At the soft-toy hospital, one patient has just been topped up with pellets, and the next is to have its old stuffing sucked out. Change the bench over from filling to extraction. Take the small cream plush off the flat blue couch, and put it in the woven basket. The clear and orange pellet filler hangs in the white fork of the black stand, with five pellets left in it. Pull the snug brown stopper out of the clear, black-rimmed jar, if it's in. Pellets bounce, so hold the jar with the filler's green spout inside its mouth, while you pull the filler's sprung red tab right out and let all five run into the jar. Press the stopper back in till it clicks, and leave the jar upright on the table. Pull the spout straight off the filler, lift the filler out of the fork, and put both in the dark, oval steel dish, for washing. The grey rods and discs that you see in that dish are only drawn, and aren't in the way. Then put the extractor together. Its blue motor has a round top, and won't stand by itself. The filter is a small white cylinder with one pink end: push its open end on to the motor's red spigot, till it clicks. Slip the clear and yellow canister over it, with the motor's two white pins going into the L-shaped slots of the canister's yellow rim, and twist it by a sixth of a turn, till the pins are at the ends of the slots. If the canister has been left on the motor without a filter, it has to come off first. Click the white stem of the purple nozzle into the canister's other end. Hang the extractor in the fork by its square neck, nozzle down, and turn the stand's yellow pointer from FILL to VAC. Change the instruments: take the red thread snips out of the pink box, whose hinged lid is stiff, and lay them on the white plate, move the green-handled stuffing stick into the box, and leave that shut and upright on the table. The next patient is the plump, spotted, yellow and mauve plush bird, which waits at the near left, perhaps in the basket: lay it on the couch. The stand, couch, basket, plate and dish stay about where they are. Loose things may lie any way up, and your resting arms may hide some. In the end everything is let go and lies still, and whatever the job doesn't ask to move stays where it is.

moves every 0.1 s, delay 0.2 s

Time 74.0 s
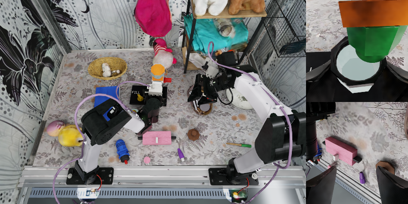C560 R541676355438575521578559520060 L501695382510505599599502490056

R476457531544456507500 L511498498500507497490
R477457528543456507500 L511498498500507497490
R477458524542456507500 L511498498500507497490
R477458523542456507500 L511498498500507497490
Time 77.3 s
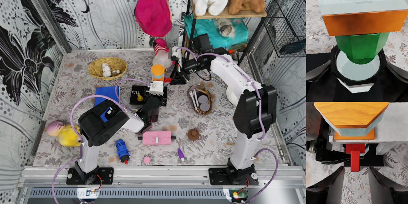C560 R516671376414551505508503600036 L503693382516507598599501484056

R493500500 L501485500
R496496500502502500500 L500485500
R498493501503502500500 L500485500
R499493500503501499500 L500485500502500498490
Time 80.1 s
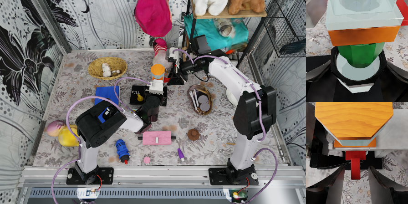C560 R514671376415551507509500600036 L503691381516506598599501483056

L500492500
L500492500
L500492501
L500492500
L500492500
L500492500
L500492500
L500492500
L500493500
L500495500
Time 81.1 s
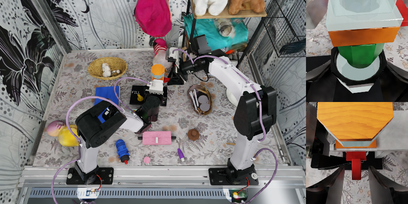C560 R514671376415551507509500600036 L503690381517506598599500483056

hold
hold
hold
R500500501500500500465
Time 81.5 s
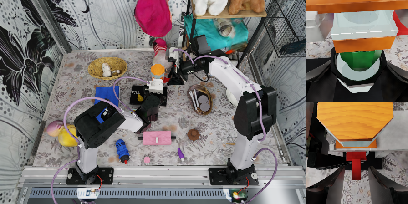C560 R514671376415551507509500600036 L504689381517505598599499483056

R500500501500500500465
R500500501500500500478
R500500501500500500490
R500500501500500500490
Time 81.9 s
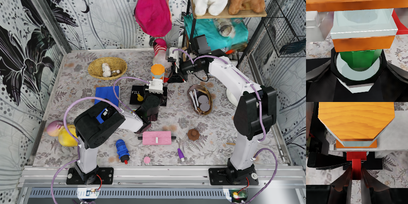C560 R514671376415551507509500600012 L504689381517505598599499483056

R500500501500500500490
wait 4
R505500500
R510501499
R514501499
R516501498
R517501496
R518501496
R519501496
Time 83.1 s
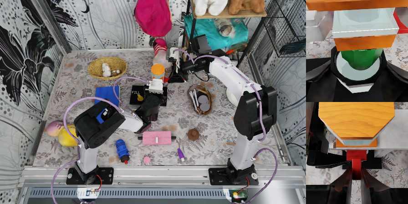C560 R515671376415551507508500600012 L504689381517505598599499483056

R519501496
R519501496
R516501496
R514501496
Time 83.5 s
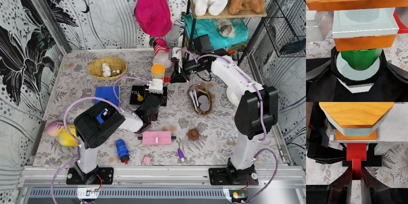C560 R517671376414551506507500600012 L504689381517505598599499483056

R512501496
R512501496
R512501496
R512501496
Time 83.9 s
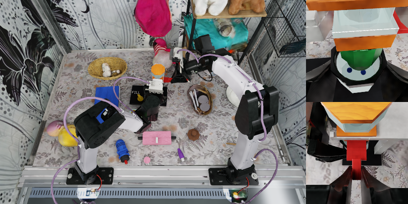C560 R517671376414551506507500600012 L504689381517505598599499483056

R512501496
R511501496
R507501496
R503501497
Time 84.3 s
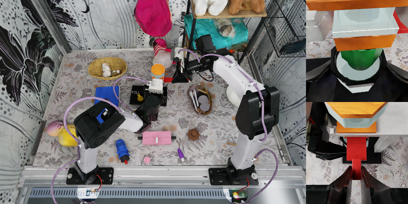C560 R520671376414551507508500600012 L504689381517505598599499483056

R501501497
R500501497
R500501497
R500501497
